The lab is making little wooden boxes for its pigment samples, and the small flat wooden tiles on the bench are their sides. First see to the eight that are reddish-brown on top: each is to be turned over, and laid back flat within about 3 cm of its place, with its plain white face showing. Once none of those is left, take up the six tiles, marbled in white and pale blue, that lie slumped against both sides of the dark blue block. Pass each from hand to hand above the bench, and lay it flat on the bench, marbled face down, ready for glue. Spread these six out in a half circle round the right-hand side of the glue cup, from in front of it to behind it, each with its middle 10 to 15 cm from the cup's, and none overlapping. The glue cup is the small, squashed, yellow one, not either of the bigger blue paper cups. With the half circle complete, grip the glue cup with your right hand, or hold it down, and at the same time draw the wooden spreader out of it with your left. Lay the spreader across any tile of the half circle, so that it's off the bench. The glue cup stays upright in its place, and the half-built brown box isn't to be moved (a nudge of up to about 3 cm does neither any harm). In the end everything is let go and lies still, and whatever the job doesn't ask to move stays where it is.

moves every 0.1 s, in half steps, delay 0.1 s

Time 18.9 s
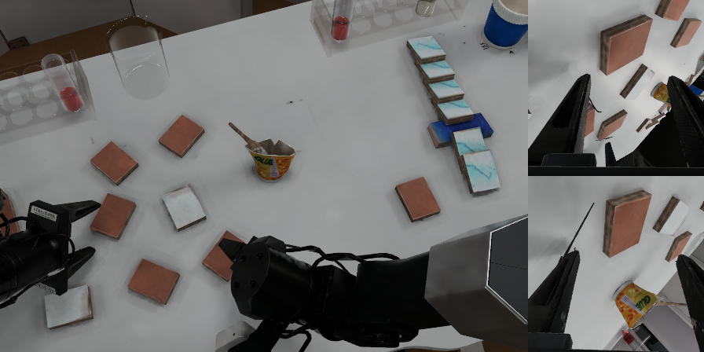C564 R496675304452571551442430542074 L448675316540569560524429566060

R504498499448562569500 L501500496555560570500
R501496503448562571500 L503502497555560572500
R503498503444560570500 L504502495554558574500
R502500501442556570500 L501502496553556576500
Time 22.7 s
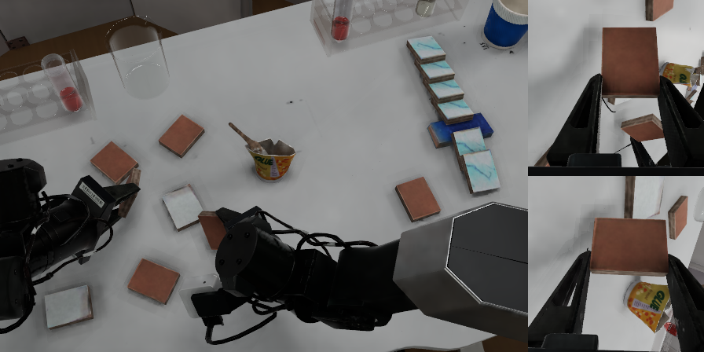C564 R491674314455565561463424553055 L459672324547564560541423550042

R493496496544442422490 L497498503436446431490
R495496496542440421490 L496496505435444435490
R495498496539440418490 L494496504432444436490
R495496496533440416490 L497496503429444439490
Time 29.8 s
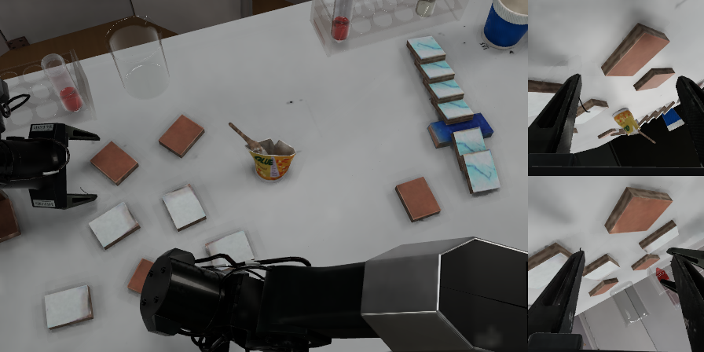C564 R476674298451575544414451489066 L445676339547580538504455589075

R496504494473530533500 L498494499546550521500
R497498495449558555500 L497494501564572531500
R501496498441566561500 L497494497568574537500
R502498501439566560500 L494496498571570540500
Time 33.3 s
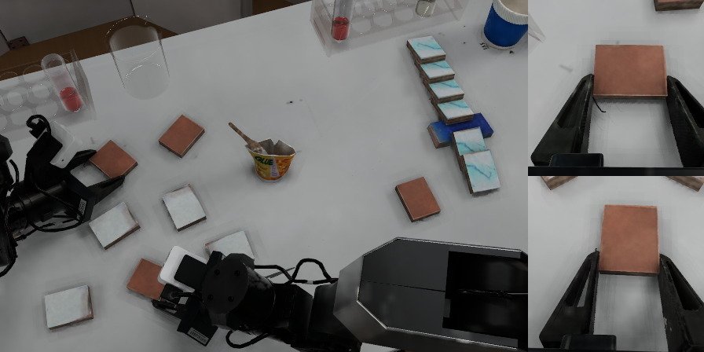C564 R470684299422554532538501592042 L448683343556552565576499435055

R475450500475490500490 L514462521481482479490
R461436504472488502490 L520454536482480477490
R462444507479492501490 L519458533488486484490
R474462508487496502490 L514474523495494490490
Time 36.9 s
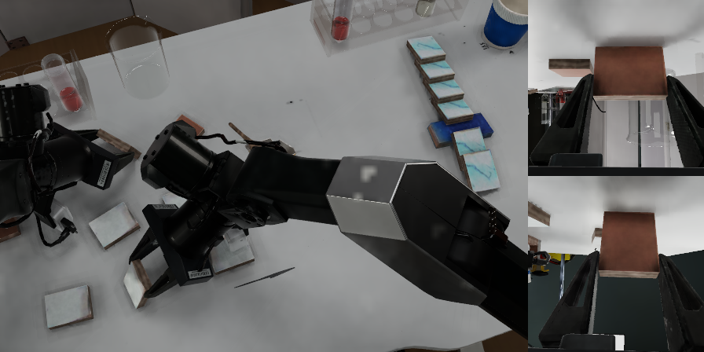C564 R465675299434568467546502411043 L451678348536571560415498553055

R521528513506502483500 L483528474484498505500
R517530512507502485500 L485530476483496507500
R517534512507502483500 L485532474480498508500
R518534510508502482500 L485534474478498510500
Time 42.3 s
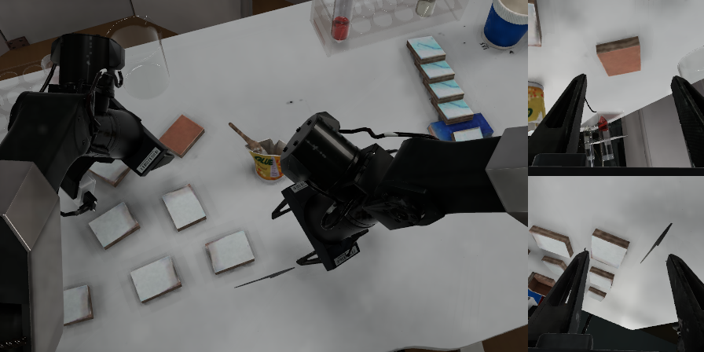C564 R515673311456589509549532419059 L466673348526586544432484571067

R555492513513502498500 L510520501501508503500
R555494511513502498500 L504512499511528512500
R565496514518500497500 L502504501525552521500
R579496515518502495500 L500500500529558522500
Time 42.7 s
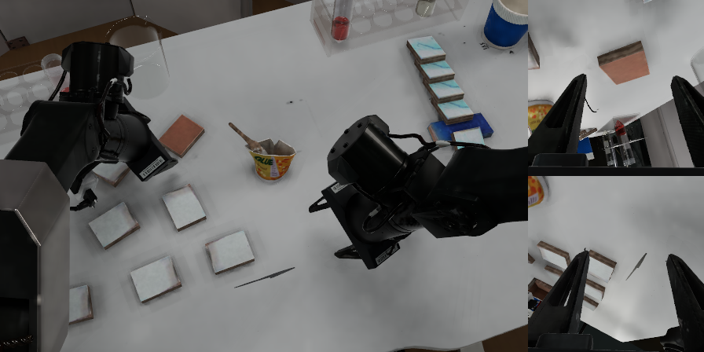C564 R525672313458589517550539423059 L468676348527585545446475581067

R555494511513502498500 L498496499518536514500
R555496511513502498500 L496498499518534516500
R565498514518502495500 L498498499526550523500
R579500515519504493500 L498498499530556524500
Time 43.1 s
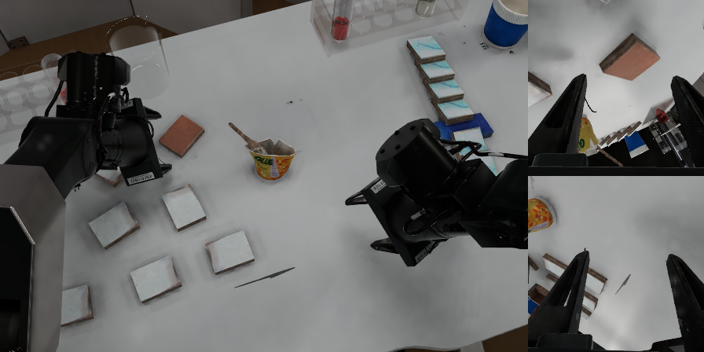C564 R539672316460587529552547429059 L469676348531581549488452587067

R553498511511502497500 L494498500520534515500
R548500509511502497500 L494498500522534516500
R547500511516500497500 L498498499529544522500
R549502510514502494500 L496498499527540521500
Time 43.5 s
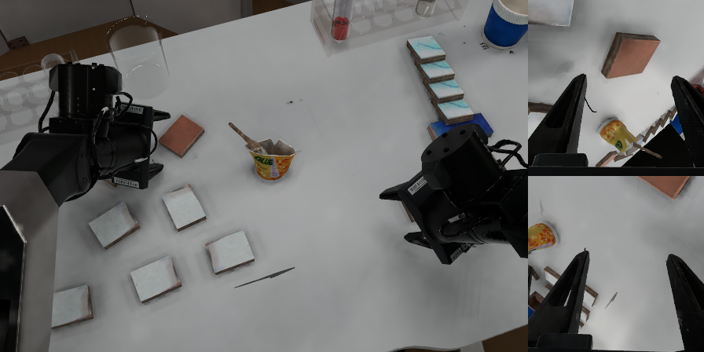C564 R549672318463585537554553434059 L468676348535576554522437575067

R539500508512504495500 L496500499520532517500
R525500506507502498500 L496498499511518510500
R520500504509502499500 L497498501515520511500
R520502504509502497500 L497496501520526515500
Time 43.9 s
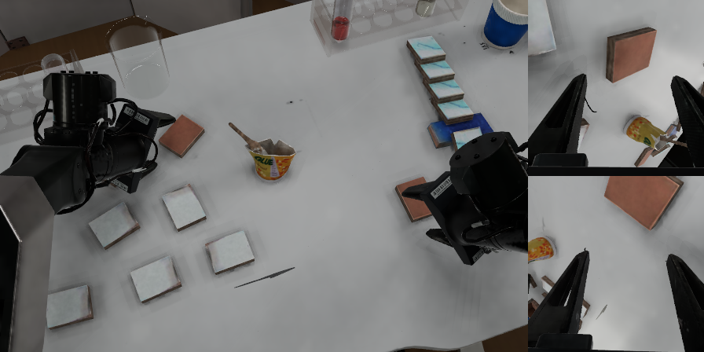C564 R554673319465583544554556437059 L469676348538574556543433560067

R520502502509500497500 L496498499518524514500
R518502504509500497500 L496500499515522513500
R517500506509502497500 L498498499515522513500
R517502506508502496500 L497498501517520514500
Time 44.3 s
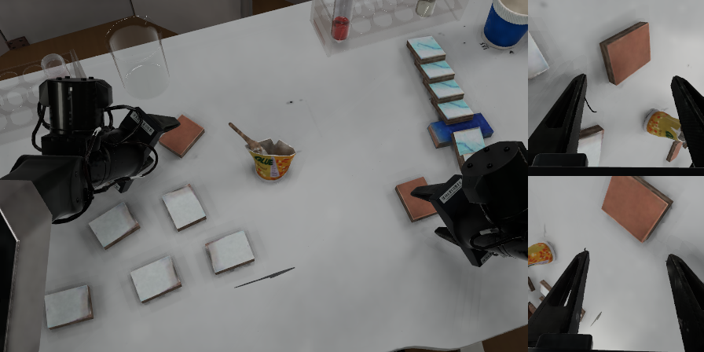C564 R557674319467581549556558441059 L469676348540571558560432542067

R515500505507502498500 L496498501513518511500
R511500504526468473500 L498498499533542527500
R506498502542434446500 L497498501554566547500
R501500498546426437500 L496500499561568553500
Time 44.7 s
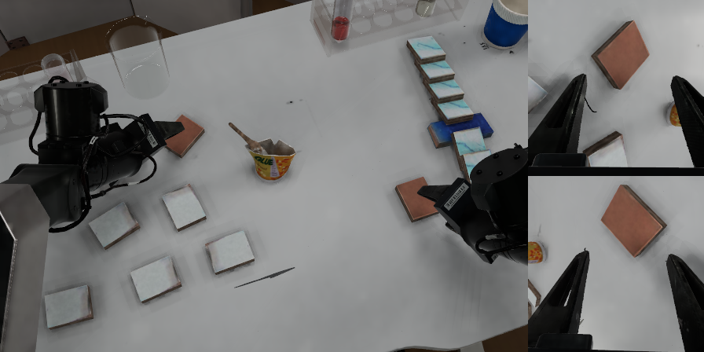C564 R560673321470578555573556461059 L469675349543567561579439511067

R499502497545428432500 L494500498563566554500
R499504496542430429500 L494500498564564556500
R499504496540430427500 L494502498565560559500
R499504497522462459500 L496504499538532533500
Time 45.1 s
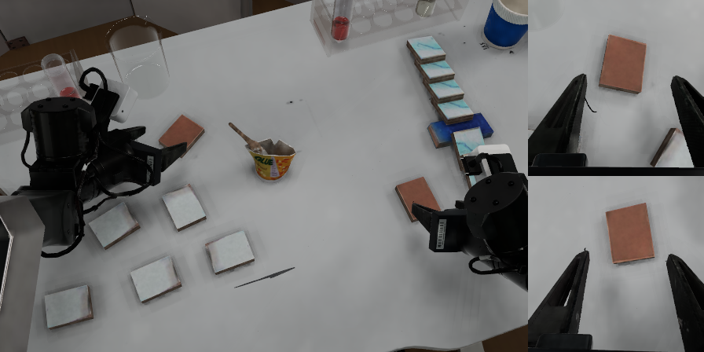C564 R560673321476571566597513522059 L469674349549555567585487449067

R499506496505492491500 L497508497506508506500
L498504499
hold
hold
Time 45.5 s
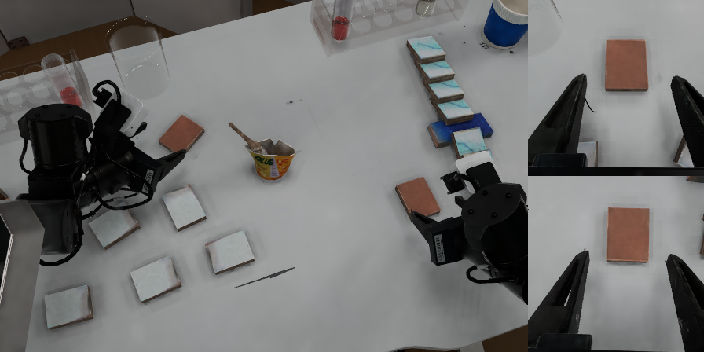C564 R560673321476569568595500533059 L469674348550553568580500441067

hold
hold
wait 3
R497520510 L508518509500498500494
R496542520 L515536518500498500494
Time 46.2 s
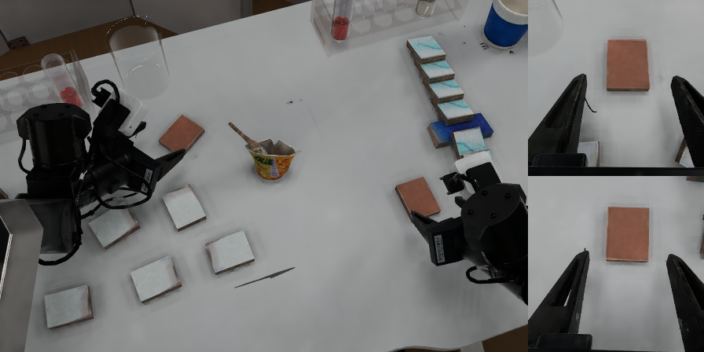C564 R559673321476569569595501533059 L468675349551553568580500441065

R501554517 L515544518500498500495
R505550512 L517540512
R503536505 L512528508
R503530503 L508522507
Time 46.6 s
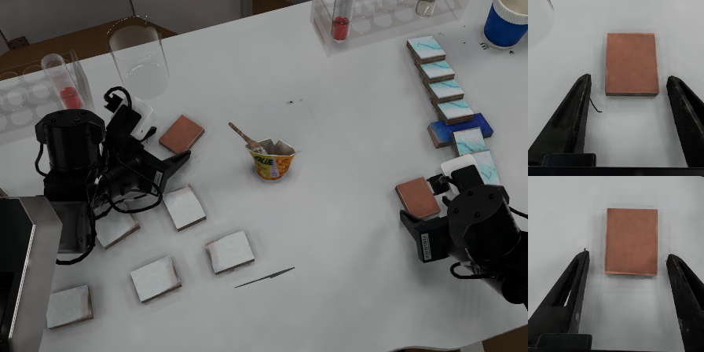C564 R558681324476568569595500533059 L470682351550553568581500441060

R502518501498500499460 L505512504500500500460
R503508499496500499460 L504504501500500500460
R503500499498500499460 L502500501500500500460
R502500501500500500460 L502500501500500500460
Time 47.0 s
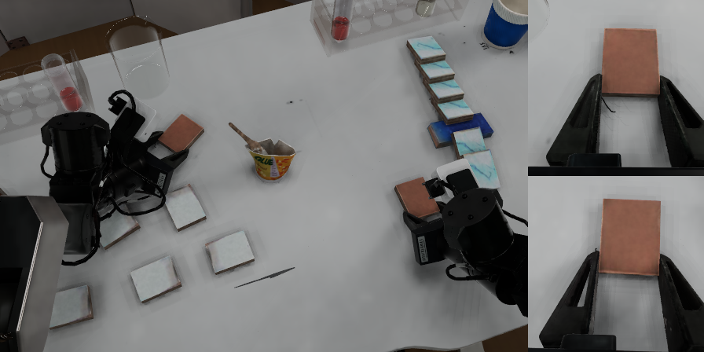C564 R558684324477569568595500533042 L471684352550553568581500441042

R502500501500500500460 L502500501500498500460
R502500501500500500460 L502500501500498500460
R496482505496500507490 L507484504497496495490
R491464510493498515490 L510466509493494489490
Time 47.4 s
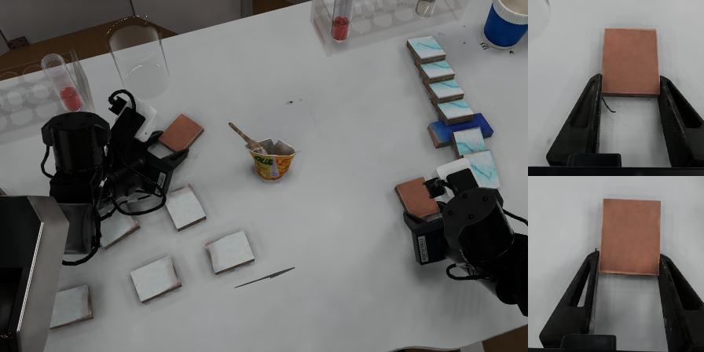C564 R558684324476570567594501533042 L471684352550553568582498442042

R477448524495498523490 L520450521492490487490
R468438540496500526490 L528436536492488485490
R464444545493502527490 L533442540492488485490
R464450545493502527490 L534452538492488485490
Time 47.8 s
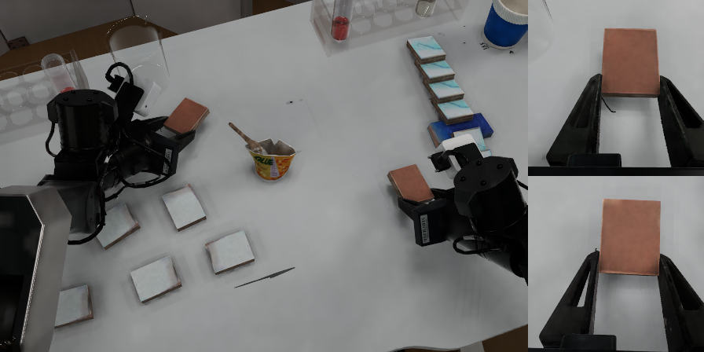C564 R554677328465571562593516534042 L474677356550554568585486449042

R480470529474528548490 L520472523470470461490
R493484515456554570490 L510492509449452437490
R500494506448562571490 L500502500440444430490
R501496503446560571490 L500502500440442430490
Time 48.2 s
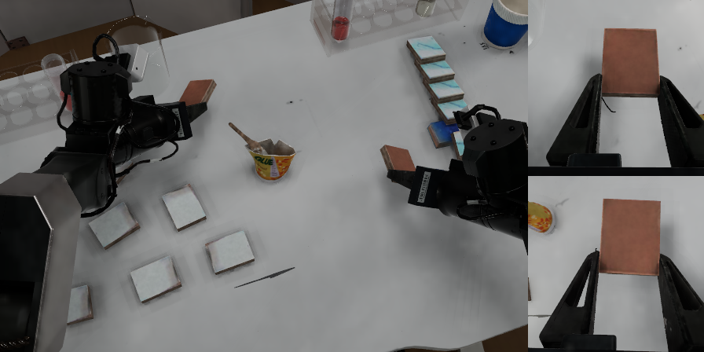C564 R550672332453569555583556501042 L478672360551555567582446482042

R501498503442560570490 L499498502442442433490
R503500503437560566490 L499496502444442434490
R503502503434558563490 L497496501443440435490
R503500503432558562490 L497498501441440435490
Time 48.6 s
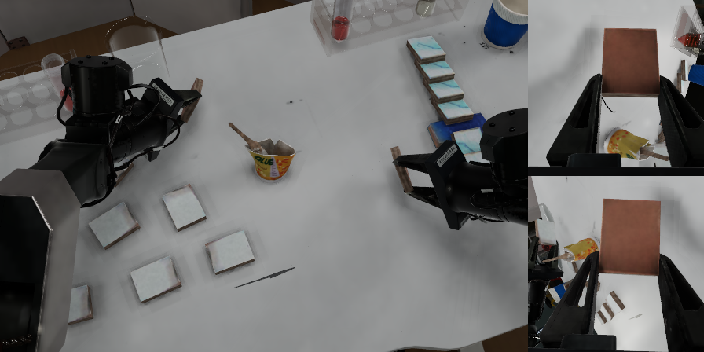C564 R550671331441565548534574442042 L478672360550558564540419543042

R503500505429556559490 L499498502441438435490
R501500504427554558490 L499498502441438437490
R500500506423554555490 L499498502442438437490
R503502505422554553490 L501498503442436437490
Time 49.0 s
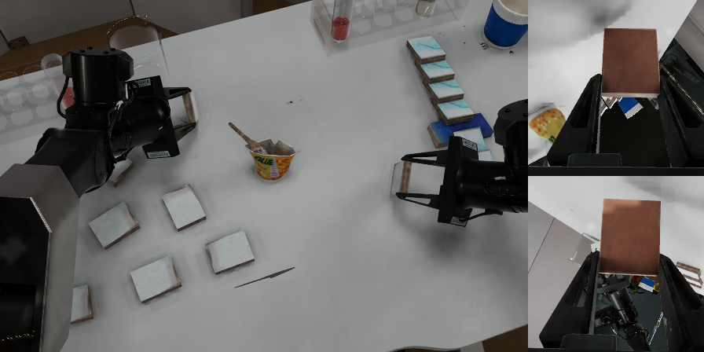C564 R549671331430560538470523407042 L478672360550562560466450580042

R502500507457530528490 L502498501442436439490
R503502505490506505490 L500498500442436439490
R499498504 L499496502469464465490
R499496504 L499498502494492492490
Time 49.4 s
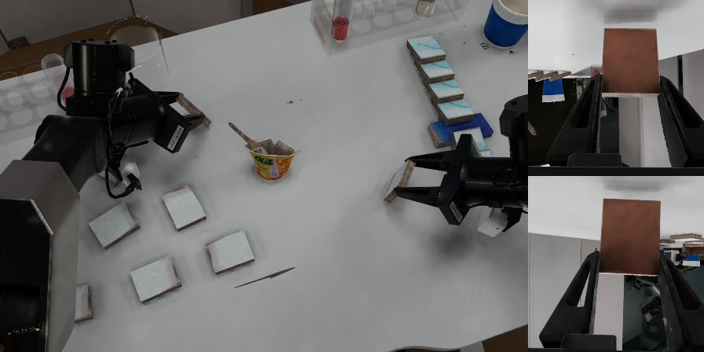C564 R550672331427559535456500410042 L478672360550565557426498567042

R499496504
R499498504
hold
hold
hold
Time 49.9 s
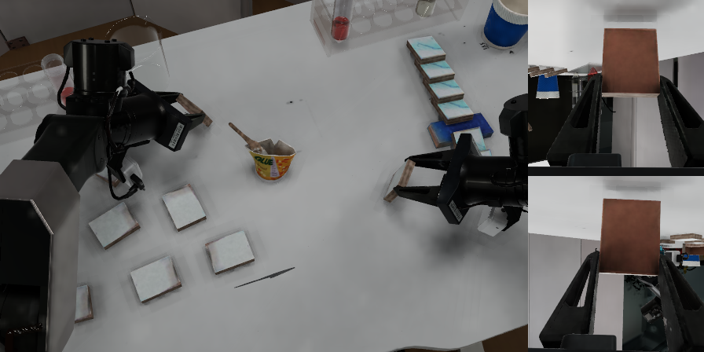C564 R550672332427559535456500410042 L478672360550564558425500566042

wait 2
R503512499500500500508 L498512499500500500508
R504524499 L497524497
R518528489 L489526488495500503500
R529522482496502494500 L481524479492500504500
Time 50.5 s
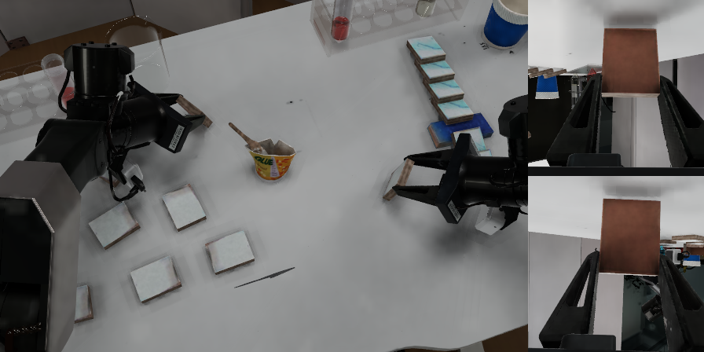C564 R551674332427558536457501410043 L478674360551564558425500566042

R533518481493502489500 L479520474491500508500
R536520480490502484500 L478524472486500510500
R536526480487502481500 L478530472483500513500
R534530479485504476500 L477536474481498515500
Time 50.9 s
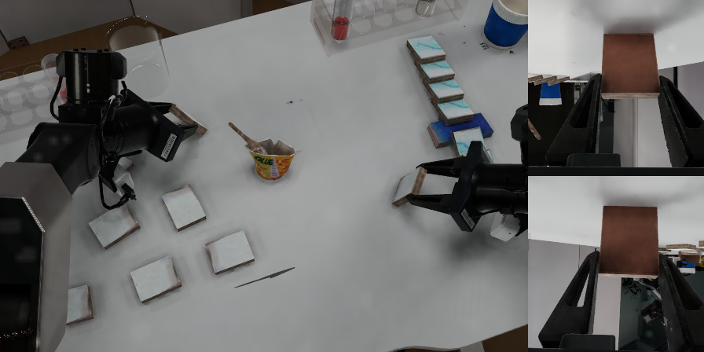C564 R556675329430563534458502409043 L475675356548569555426499567043

R523524486489504482500 L483532480484498510500
R518522489491502482500 L485534482484498512500
R518524489489502482500 L485538482483500513500
R518524489490502480500 L487538483483500513500
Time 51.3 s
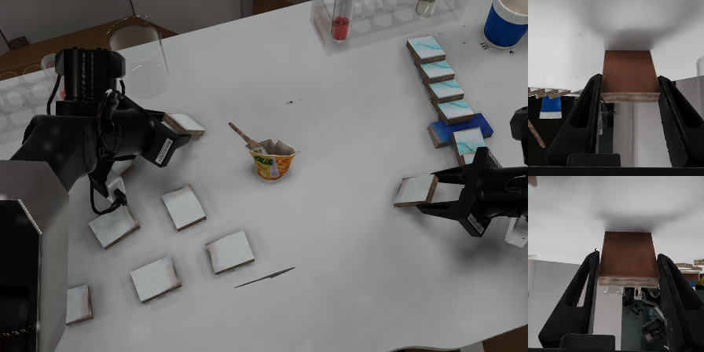C564 R560679327439573530456500410043 L472677354544575550425499567043

R511516493494502487500 L492534487487498508500
R508514494494500487500 L494534487489498509500
R508518494493500483500 L494534487486500510500
R509520492492500480500 L492536487484500512500
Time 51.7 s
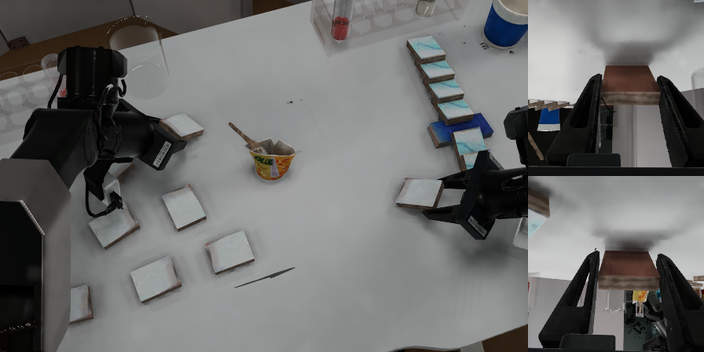C564 R561681327444578528456500410043 L471679353540579546425500566043

R509520492491500482500 L495532490486500512500
R506516496493500489500 L497526491491500510500
R502512494496500494500 L501520492494502504500
R502508494 L501518492
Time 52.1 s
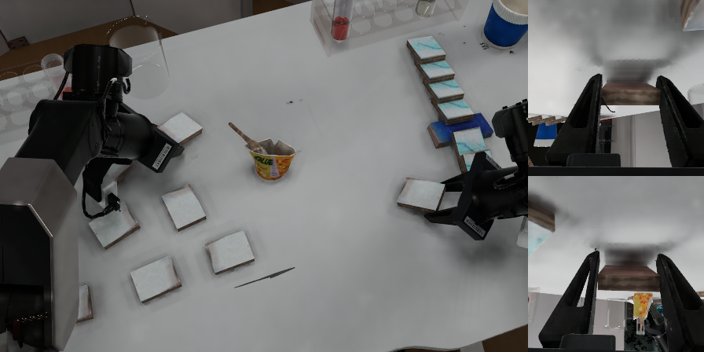C564 R562683326450583525456500410043 L470682352536583542424500565043

R502506494 L502516494
R502506494 L502514494
R501506496 L500514494
R501506496 L502512494
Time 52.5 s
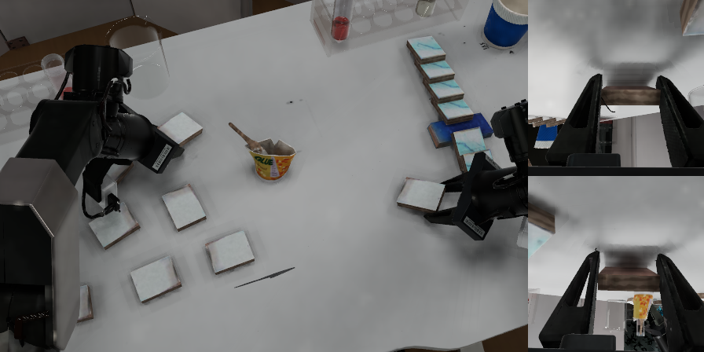C564 R562684326451584525456501410043 L470683352536584542425500566043

R501504496 L502510494
L502508494
L503502497
hold
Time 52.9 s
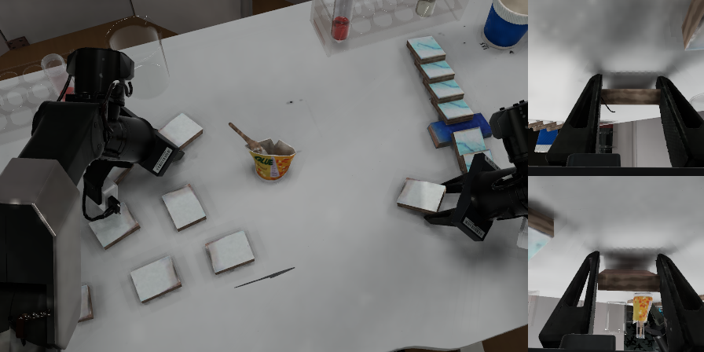C564 R562684326452584524456500410043 L470684351535585540425500566043

hold
hold
L499496502
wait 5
R500500500500500500517 L499496502500500500519
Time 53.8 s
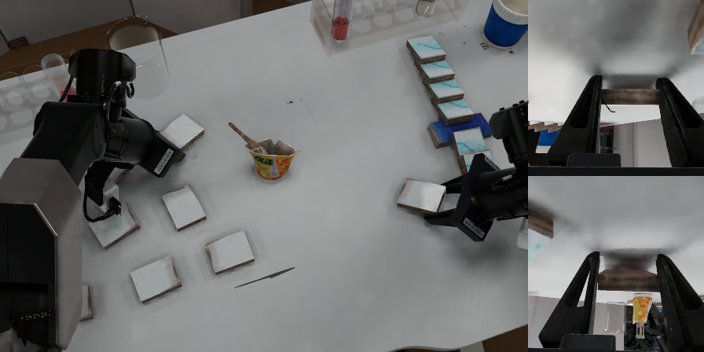C564 R562684326452584524456500410043 L470685351535585540425500566043

R500500500500500500517 L499498502500500500519
R499498502502500501510 L499498504502498501511
R499498504
hold
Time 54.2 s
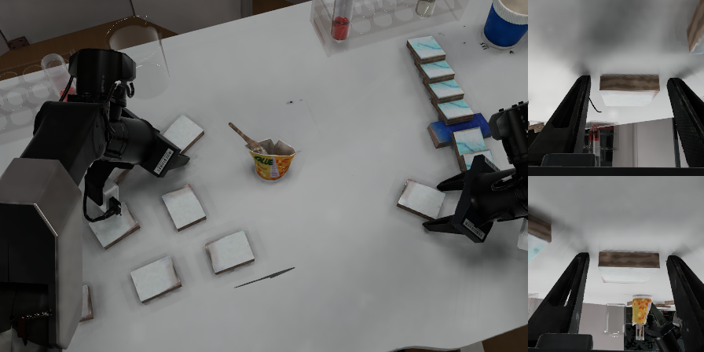C564 R563685326452585523456500410059 L470685351535585540425500566060

hold
R503480503 L506476494
R509464505 L512452489
R513458513504498499500 L527434481503504499500
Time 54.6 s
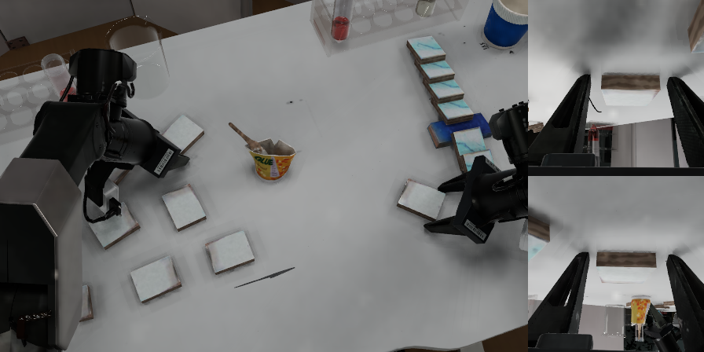C564 R563683325453585522456499410059 L470683350535585539424501565060

R517464518 L538428481504506499500
R516474516503500499500 L536442480503506499500
R516478516503498499500 L542450480507514498500
R517478514505496497500 L548448480512522495500
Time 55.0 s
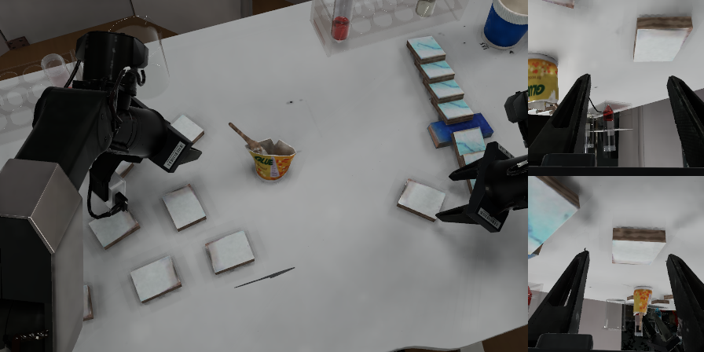C564 R566678327454586523458501409059 L476672347536584539427499569060

R517480514 L548452480510524495500
R518480514504498499500 L553450486514526494500
R520482515505496497500 L559450487517530493500
R517486514 L545462489512522495500
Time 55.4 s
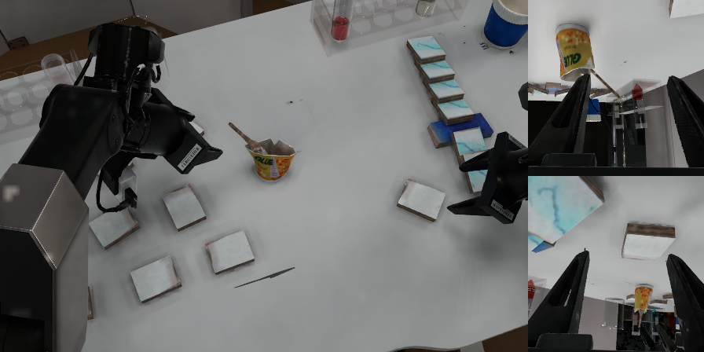C564 R569675329455586523461504408059 L486663343546580539440496580060

R517486514503496497500 L548464494514524494500
R518486514503494497500 L556462497519530493500
R522486517505496497500 L561460499523532493500
R522488516505496497500 L563462501524534491500
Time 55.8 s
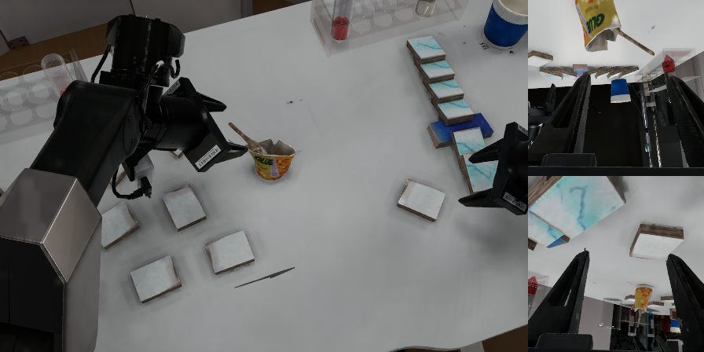C564 R573673331457587523466508406059 L497655342557573538458487590060

R519488512504496495500 L558468504524532491500
R518488514504496495500 L550474508526530492500
R517490514504494495500 L548482507526530492506
R518494514504496495500 L546484508528530492506
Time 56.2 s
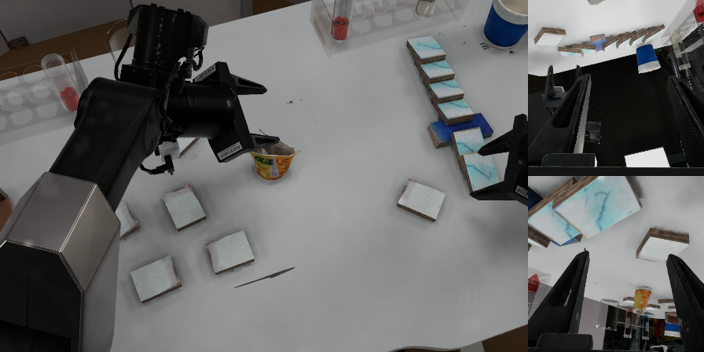C564 R576672333459588522471510405059 L508650342569563535477473593063

R517496512504496495500 L541484511528528492505
R516498509503496497500 L537486510528526490500
R514502509503496497500 L534490511530526491500
R512506508504494495500 L531492508530526491500
